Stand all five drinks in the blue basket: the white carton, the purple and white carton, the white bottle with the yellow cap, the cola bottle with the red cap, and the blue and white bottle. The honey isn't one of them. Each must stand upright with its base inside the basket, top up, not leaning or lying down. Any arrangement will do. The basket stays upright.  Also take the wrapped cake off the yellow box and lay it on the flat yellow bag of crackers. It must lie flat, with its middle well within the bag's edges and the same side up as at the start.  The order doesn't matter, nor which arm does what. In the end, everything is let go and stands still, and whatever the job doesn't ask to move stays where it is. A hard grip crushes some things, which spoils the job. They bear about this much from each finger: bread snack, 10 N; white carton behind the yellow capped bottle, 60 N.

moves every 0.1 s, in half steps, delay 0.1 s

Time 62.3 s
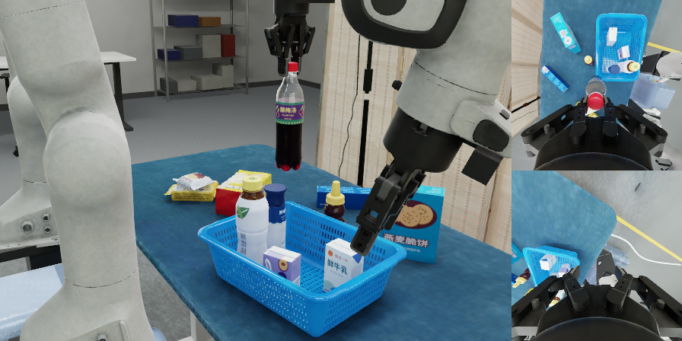C519 R533568383472594518446500416072e443471407 L516536517500600499427500431029e397473525

L519476439
L520476437
L518478436
L518480436
L520482437
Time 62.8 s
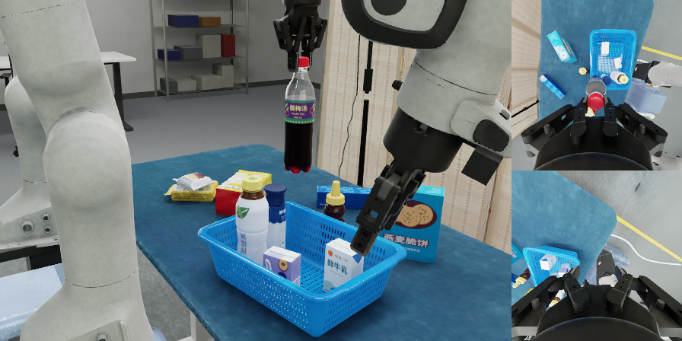C519 R533568383472594518446500416072e443471407 L520532499500600499427500431029e404475524

L520484437500502500490
L518504440
L517524445
L517532449
L515542460
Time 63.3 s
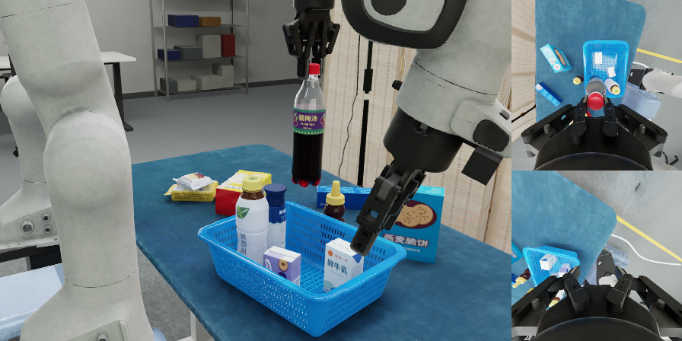C519 R533568383472594518446500416072e443471407 L524537483499600499426499432029e411478522

L511546474
L508550484
L507532488
L506522490
L504518493
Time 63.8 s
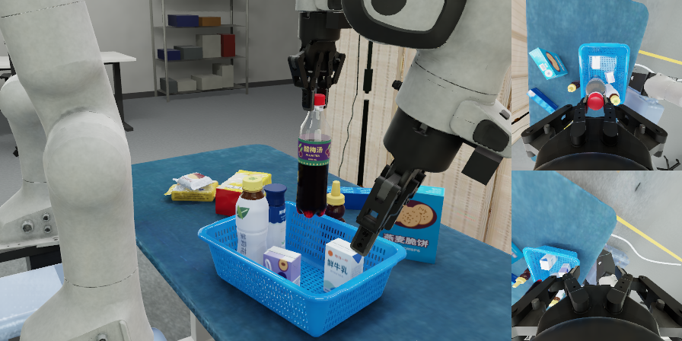C519 R533568383472594518446500416072e443471407 L525548478499600499426499432029e414480522

L504524493
L506518494
L505510496
L505506496
L505508496
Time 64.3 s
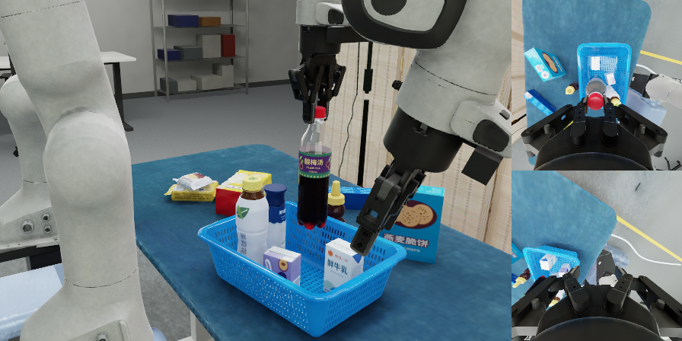C519 R533568383472594518446500416072e443471407 L525553476499600499427499432029e415480521

L507508497
L507506497
L504504498
hold
L504496500
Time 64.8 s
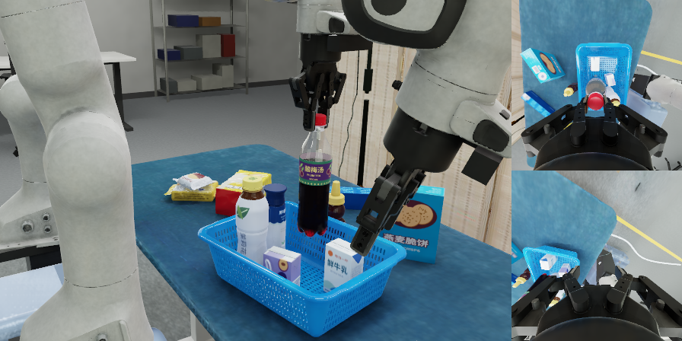C519 R533568383472594518446500416072e443471407 L526556475499600499426499432029e416481521

L503494502
L504494500
L504494500
L504494500
L502496501
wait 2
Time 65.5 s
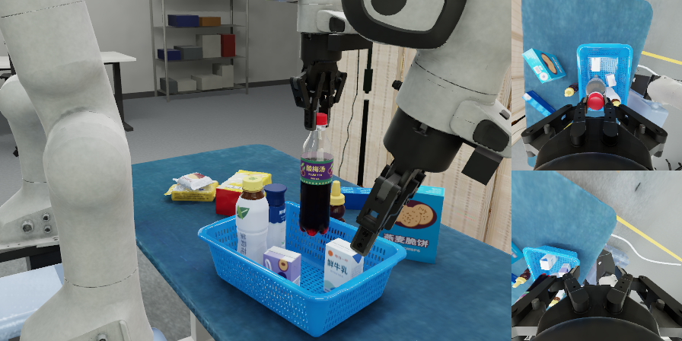C519 R533568383472594518446500416072e443471407 L526556476500600499427500432028e416481521

hold
L497518501
L497540501
L500562500
L502568501
L502538501
L502532501
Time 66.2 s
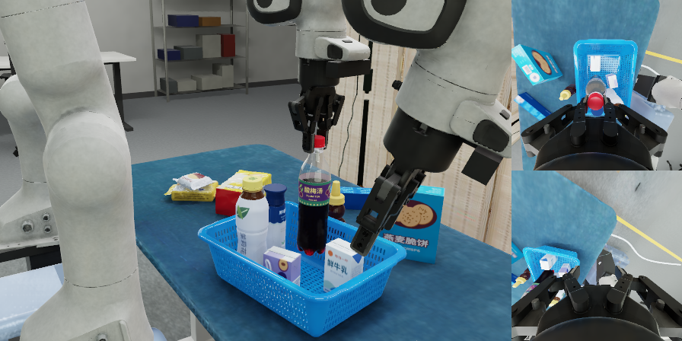C519 R533568383472594518446500416072e443471407 L526569476500600499427499432028e418482522

L502530501
L500544500
L501528498
L503514499
L502512501
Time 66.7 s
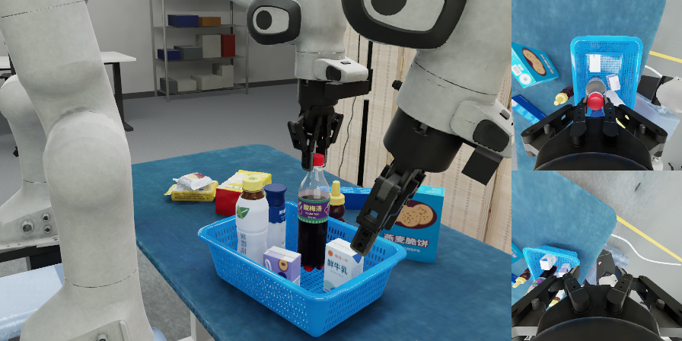C519 R533568383472594518446500416072e443471407 L526575476500600499427500432028e420483522

L499522502
L500522500
L502514501
L502510501
L500514500
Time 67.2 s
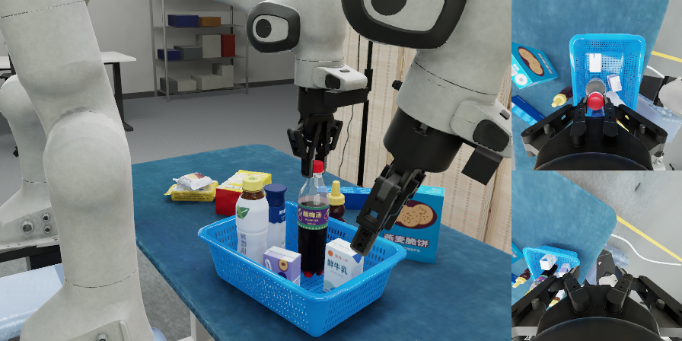C519 R533568383472594518446500416072e443471407 L526579476500600499427500432028e420484522

L501518498
L501510498
hold
hold
hold
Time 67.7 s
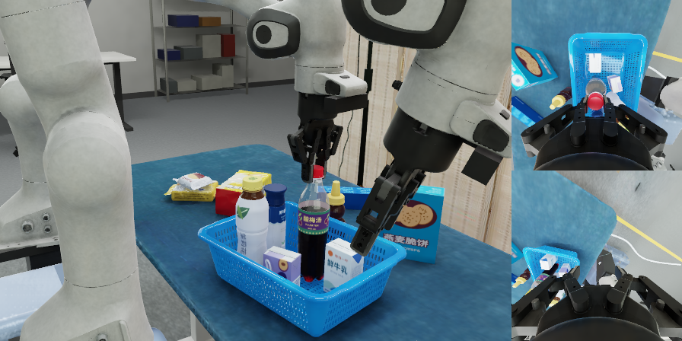C519 R533568383472594518446500416072e443471407 L526581476500600499427500432028e421484522

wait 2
L499500502500500500540
L499500502500500500540
L500492500500500500540
L498486499500500500535
L490466501499500502526
